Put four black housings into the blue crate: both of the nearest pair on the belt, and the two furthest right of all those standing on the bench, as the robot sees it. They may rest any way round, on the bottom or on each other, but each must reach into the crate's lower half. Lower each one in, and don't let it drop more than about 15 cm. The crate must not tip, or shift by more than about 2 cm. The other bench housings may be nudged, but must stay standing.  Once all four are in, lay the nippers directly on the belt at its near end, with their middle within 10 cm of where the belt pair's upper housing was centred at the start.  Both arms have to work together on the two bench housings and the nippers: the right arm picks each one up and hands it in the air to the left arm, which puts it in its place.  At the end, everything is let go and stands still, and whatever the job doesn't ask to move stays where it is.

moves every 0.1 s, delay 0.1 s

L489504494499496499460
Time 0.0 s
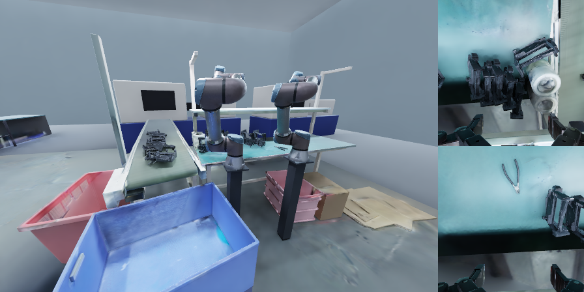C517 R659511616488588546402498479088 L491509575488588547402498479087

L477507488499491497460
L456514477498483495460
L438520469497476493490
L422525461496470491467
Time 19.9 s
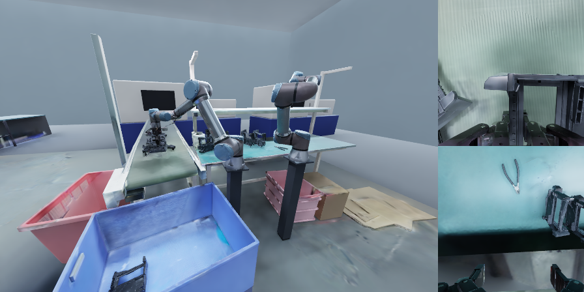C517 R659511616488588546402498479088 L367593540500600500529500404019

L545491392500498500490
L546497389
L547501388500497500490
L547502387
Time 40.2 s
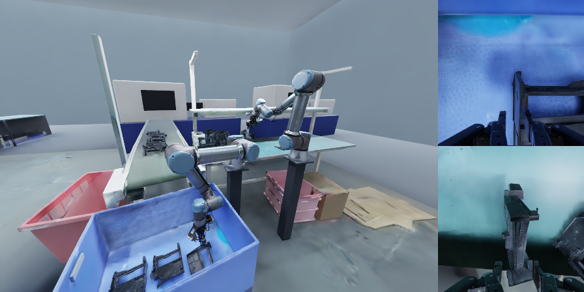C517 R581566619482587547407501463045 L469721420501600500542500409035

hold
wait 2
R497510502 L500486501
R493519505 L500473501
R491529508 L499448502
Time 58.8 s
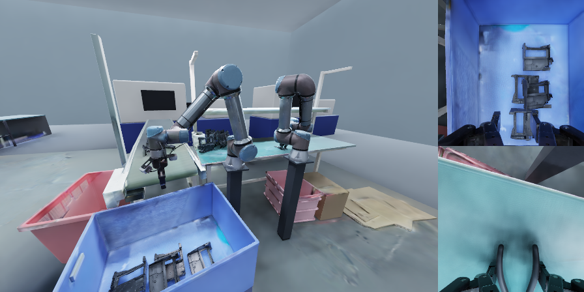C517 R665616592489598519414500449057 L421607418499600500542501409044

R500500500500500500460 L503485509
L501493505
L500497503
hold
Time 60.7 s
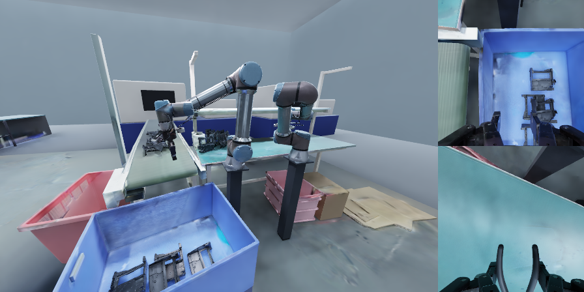C517 R651588592485598516423499436057 L432576445510599504540500408044

R409416484500470500490 L544424582504502491500
R406420481500469500490 L547426583504502491500
R402426477500469500490 L551430584504502491500
R399431474500468500490 L553432585503503491500
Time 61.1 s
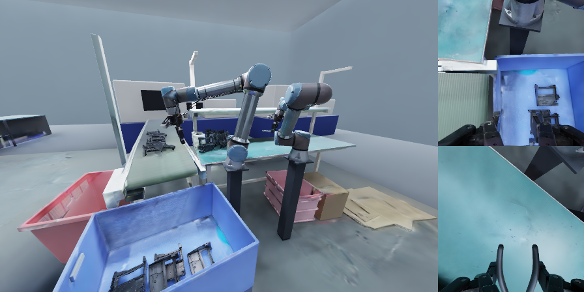C517 R630569589482597513442500419057 L442558465517598507538499408044

R396438471500468500490 L557436585503503491500
R394443468500468500490 L559439586503503490500
R391449465500469500490 L563444586503502490500
R390453463500469500490 L565447586504502490500
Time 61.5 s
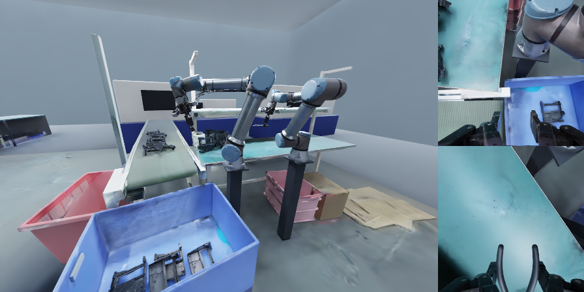C517 R605553583479597507465500406057 L455542486525596509536499407044

R388458461500469500490 L568451586504502491500
R387461460500469500490 L570454586504502491500
R387464459500469500490 L573458586503502491500
R387466458500469500490 L575462586503502491500
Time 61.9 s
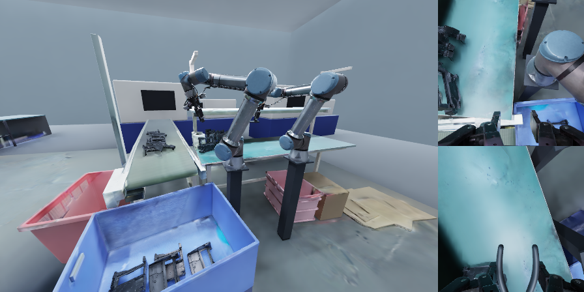C517 R579543575478598502490499400057 L470530508533594511534499406044

R389467458500470500490 L578465586503503491500
R392469459500471500490 L579468585503503490500
R407473464500475500490 L578470583503503491500
R421477470500479500490 L576472580503502491500
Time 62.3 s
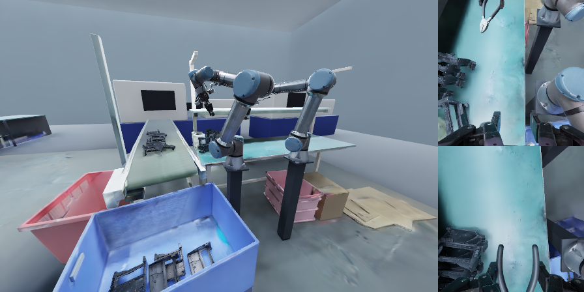C517 R552535566478598496515499401057 L488522529540591513532499405044

R446484479500485500490 L566476569503502492500
R466490486500491500490 L556480558503501494500
R482494492500495500490 L539485539502501495500
R491497495 L524490524501501497500
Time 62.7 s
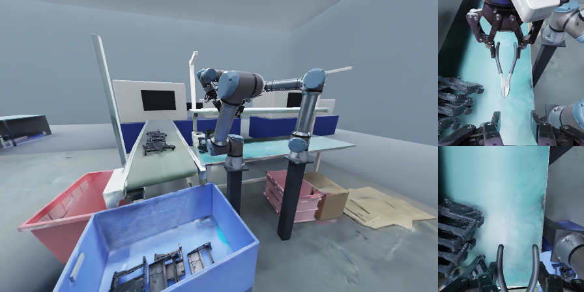C517 R537531560479598493529499404057 L505516546546588514531499405044

R496498497 L513494513
R498498498 L506497507
L503498504
L501499502
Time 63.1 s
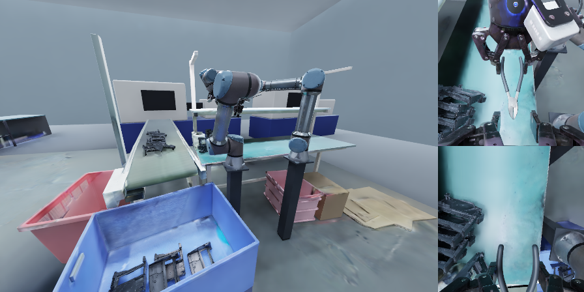C517 R536530559479598493531499405057 L509515550548587514530499405044

hold
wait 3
L503509501501499500500
L507518502
L512529503501498501500
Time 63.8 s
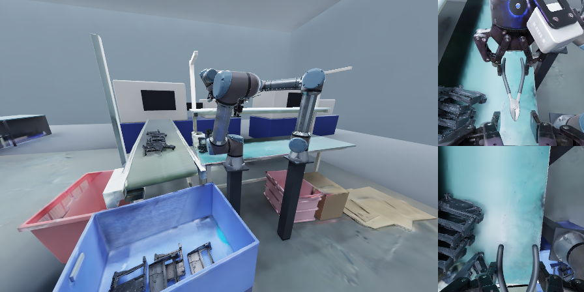C517 R535530559479598493531499405057 L509515551548586515530500405044

L516536504
L517538505500498501500
L517537505
L516534505
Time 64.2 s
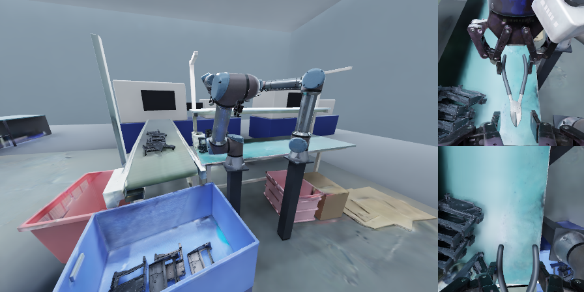C517 R536530559479598493531499405057 L513522552547587516532501405044

L516532504
L512524503
L508516501
L504510500
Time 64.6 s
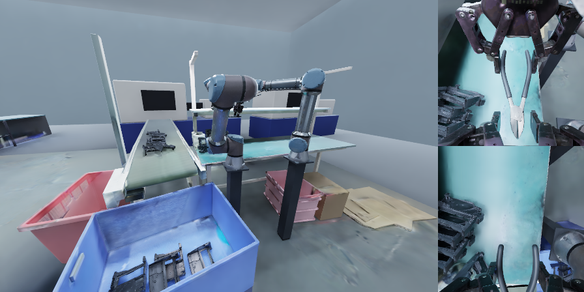C517 R536530559479598493531499405057 L516529553547587516532500405044

L502505500
L501503500500499500460
L500502499500499500460
L500501499500500500460
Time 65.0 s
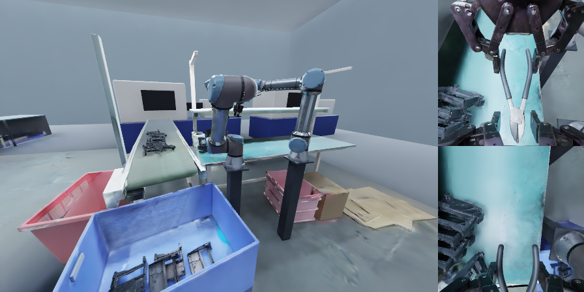C517 R536530559479598493531499405057 L517531553547587517533500405044

hold
L500500500500500500467
L500500500500500500478
L500500500500500500479
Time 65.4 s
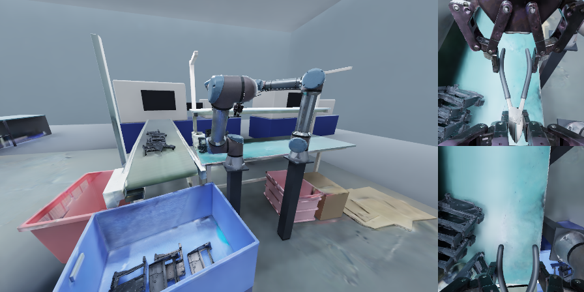C517 R536530559479598493530500405057 L517531553547587517533500406021

L500500500500500500479
R500501500500500500531
R500500500500500500531
R500500500500500500531
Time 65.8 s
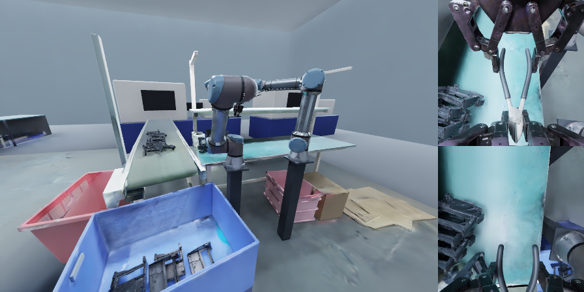C517 R536530559479598493530500405057 L517531553547587517533500406021

R500500500500500500531
R502490501500500500525
R504480502500500500511
R509460503 L486501497
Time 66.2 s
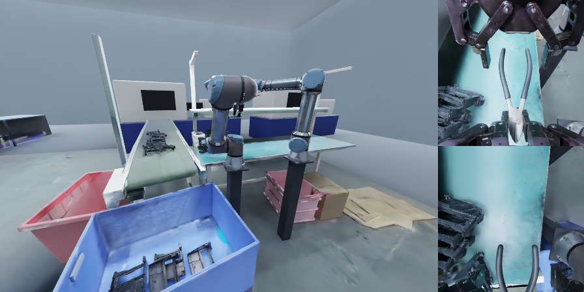C517 R536529559479598493531499405088 L517531553547587517533500406021

R513444505 L471503494
R520435507 L445505488
R526430508 L424507483
R528439508 L405509479
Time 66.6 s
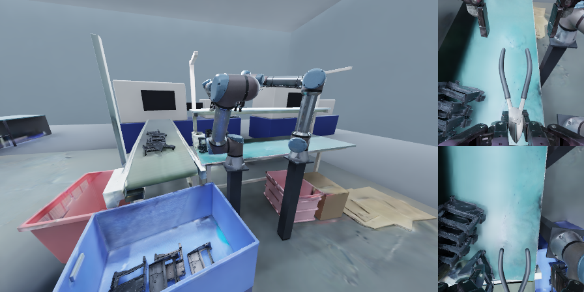C517 R538518560479598493531499405088 L511532552547587516533500405021

R528448508 L393511475
R521465506 L386513473
R514478504 L382514472
R508488503 L381517471
